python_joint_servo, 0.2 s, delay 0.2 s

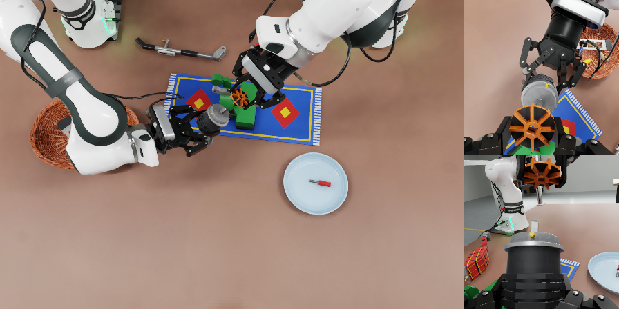R joints -6 37 35 -105 61 114 -125, 463 -47 222, -42 86 -28, 91 41 -8, 61. L joints -9 2 -37 -120 -29 148 17, 448 30 332, 13 -55 -83, -69 -65 32, 50. Camera 844 27 1039, -33 -2 -94, -2 100 -2
right.servo_j([-0.098, 0.643, 0.603, -1.826, 1.070, 1.994, -2.181])
right.gripper.move(0.061)
left.servo_j([-0.156, 0.040, -0.640, -2.093, -0.503, 2.587, 0.291])
left.gripper.move(0.050)

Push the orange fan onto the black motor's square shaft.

right.servo_j([-0.119, 0.679, 0.633, -1.824, 1.154, 1.982, -2.210])
right.gripper.move(0.021)
left.servo_j([-0.173, 0.103, -0.638, -2.078, -0.476, 2.646, 0.294])
left.gripper.move(0.010)
